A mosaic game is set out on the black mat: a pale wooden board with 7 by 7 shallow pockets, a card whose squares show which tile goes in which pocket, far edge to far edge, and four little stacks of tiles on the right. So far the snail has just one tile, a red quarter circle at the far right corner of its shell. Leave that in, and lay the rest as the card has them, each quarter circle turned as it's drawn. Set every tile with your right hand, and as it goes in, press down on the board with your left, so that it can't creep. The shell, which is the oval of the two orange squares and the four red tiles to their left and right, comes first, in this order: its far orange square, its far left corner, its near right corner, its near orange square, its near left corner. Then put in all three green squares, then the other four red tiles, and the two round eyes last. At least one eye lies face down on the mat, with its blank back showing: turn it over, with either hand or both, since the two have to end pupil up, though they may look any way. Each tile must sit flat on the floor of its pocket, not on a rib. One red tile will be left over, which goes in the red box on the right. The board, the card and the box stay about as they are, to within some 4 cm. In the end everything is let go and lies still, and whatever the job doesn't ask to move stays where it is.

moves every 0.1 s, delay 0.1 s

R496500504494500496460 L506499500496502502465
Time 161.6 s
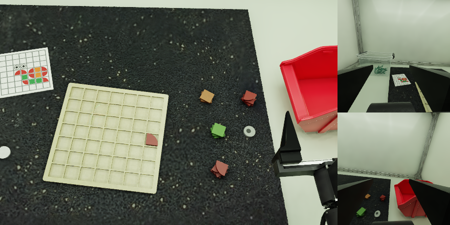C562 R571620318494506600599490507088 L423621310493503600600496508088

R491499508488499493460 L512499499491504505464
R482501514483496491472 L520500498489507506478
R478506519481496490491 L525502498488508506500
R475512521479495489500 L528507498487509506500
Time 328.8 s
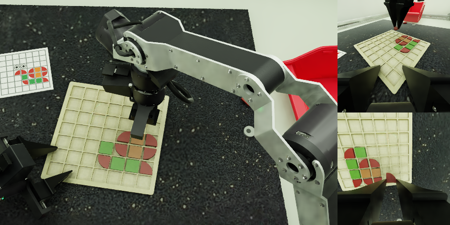C562 R504661332505600505522494597023 L466668310564557552560505420053

R463506491501497499500 L484530478486496509500
R465507492500497499500 L484530478486496509500
R470507493500497499500 L484530478486496509500
R478506495 L484530478486496509500
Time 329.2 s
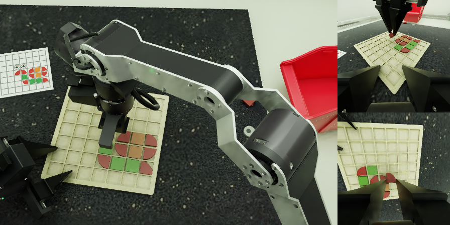C562 R491663329506600506518493598023 L466668310564557552560505420053

R483506496501498498500 L484529478486496509500
R485506497501497498500 L484530478486496509500
R486505496500497499500 L484530478486496509500
R489505496 L484530478486496509500
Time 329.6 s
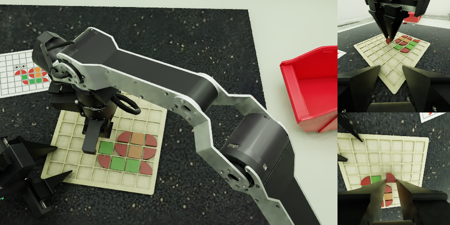C562 R485665327507600506516492599023 L466668310564557552560505420053

R492503498 L484530478486496509500
R495504499501499499500 L484529478486496509500
R498506499501498499500 L484530478486496509500
R498506499 L484530478486496509500
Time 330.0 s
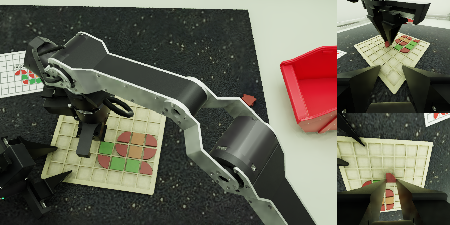C562 R483667326508599507514492599023 L466668310564557552560505420053

R497505499 L484530478486496509500
R497505497 L484530478486496509500
R498503498 L484529478486496509500
R499501498 L484530478486496509500
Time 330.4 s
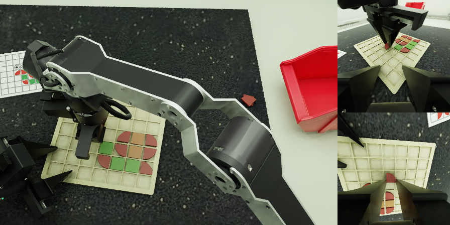C562 R482668326508599507513492599023 L466668310564557552560505420053

R499501498 L484530478486496509500
R499501498 L484530478486496509500
L484530478486496509500
R499501498 L484530478486496509500
L484530478486496509500
L484530478486496509500
L484530478486496509500
L484530478486496509500
R499500497 L484529478487496509500
R498499494 L484530478486496509500
R498499495 L484530478486496509500
R498499498 L484530478486496509500
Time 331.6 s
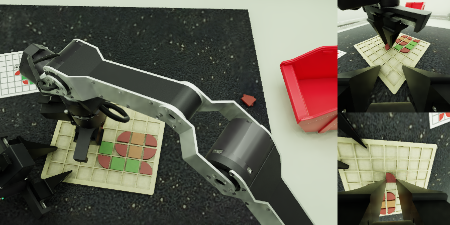C562 R482668325508599508513491599023 L466668310564557552560505420053

R497499500 L484530478486496509500
R496500500 L484529478486496509500
R497501499 L484529478486496509500
R498501499 L484530478486496509500
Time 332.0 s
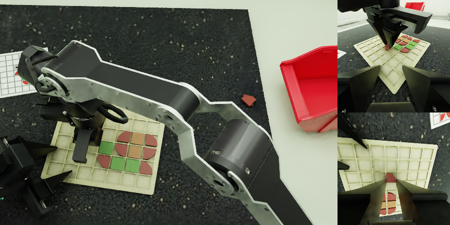C562 R481669325509599508513491599023 L466668310564557552560505420053

L484530478486496509500
L484529478486496509500
L484530478486496509500
L484530478486496509500
L484530478486496509500
L484530478486496509500
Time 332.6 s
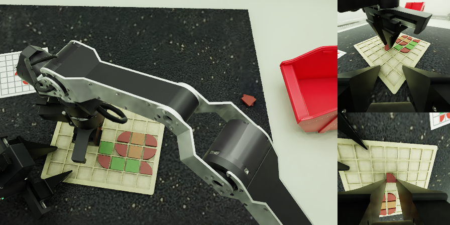C562 R481669325509599508513491599023 L466668310564557552560505420053

L484530478486496509500
R500500500500499500509 L484530478486496509500
R501500500 L484530478486496509500
R501499500500500500514 L484529478487496509500
R500499500500500500507 L484530478486496509500
R501498501 L484530478486496509500
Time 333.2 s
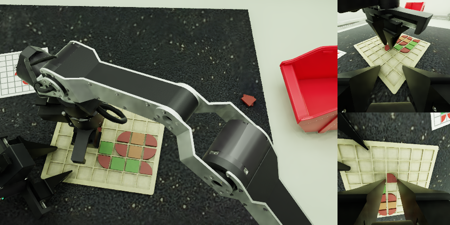C562 R481669324508599508513491599031 L466668310564557552560505420053

R502497503 L484530478486496509500
R502497504 L484530478486496509500
R502497504 L484530478486496509500
R502498503 L484529478486496509500
R501493502 L484529478486496509500
R501487501 L484530478486496509500
R512485504500501501500 L484530478486496509500
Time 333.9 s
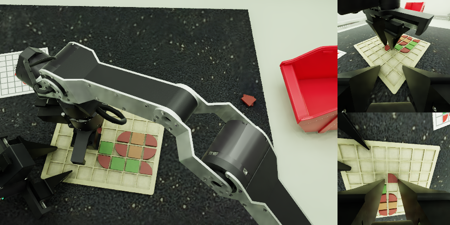C562 R481669324509599507512492599031 L466668310564557552560505420053

R522486508500502502500 L484530478486496509500
R534487512500503502500 L484530478486496509500
R538490512499504502500 L484530478486496509500
R539490511500503502500 L484530478486496509500
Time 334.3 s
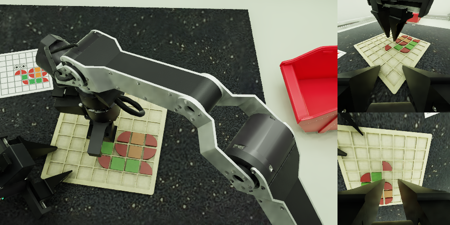C562 R490665327508599507514492599031 L466668310564557552560505420053

R526491508 L484530478486496509500
R526492508500503501500 L484529478486496509500
R530494509 L484530478486496509500
R538495511499503502500 L484530478486496509500
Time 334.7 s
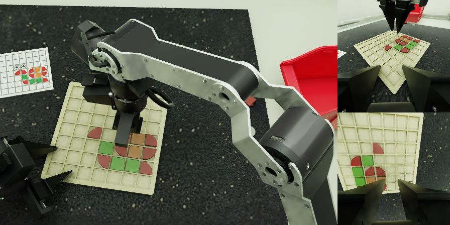C562 R501663331507600506516493598031 L466668310564557552560505420053

R528495508500503502500 L484530478486496509500
R528495509500503501505 L484530478486496509500
R531495509500502501505 L484530478486496509500
R538496511500504502500 L484530478486496509500
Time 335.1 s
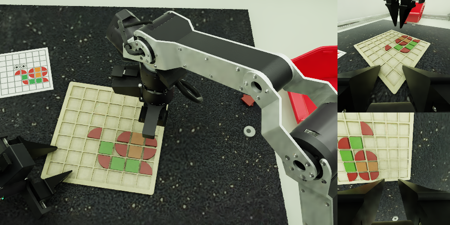C562 R512662334506600505518494598034 L466668310564557552560505420053

R528496508500503502500 L484529478487496509500
R527497508500503501500 L484530478486496509500
R530498509 L484530478486496509500
R538498511500503501500 L484530478486496510500
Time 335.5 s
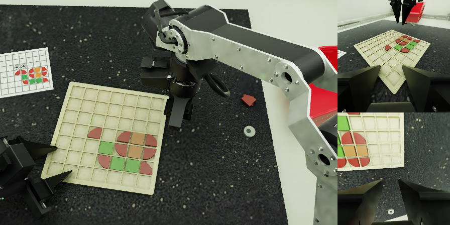C562 R523661338505600504521495598035 L466668310564557552560505420053

R528498508500503501500 L484530478486496509500
R527498508500503502500 L484530478486496509500
R531499509500502502500 L484529478486496509500
R539499511500504501500 L484530478486496509500
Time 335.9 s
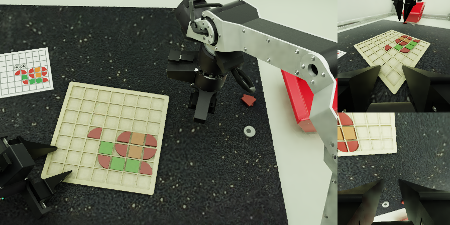C562 R534661341504600503523496597035 L466668310564557552560505420053

R528499508500504501500 L484530478486496509500
R527500508500503501500 L484530478486496509500
R528502508500502501500 L484530478486496509500
R531502509499503501500 L484530478486496509500
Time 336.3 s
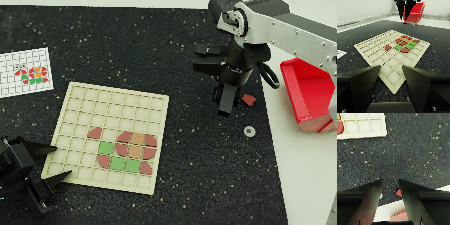C562 R546661345503600502526497597035 L466668310564557552560505420053

R526502507499503501500 L484529478486496509500
R520503506 L484530478486496509500
R516503505500502501500 L484530478486496509500
R513503504 L484530478486496509500
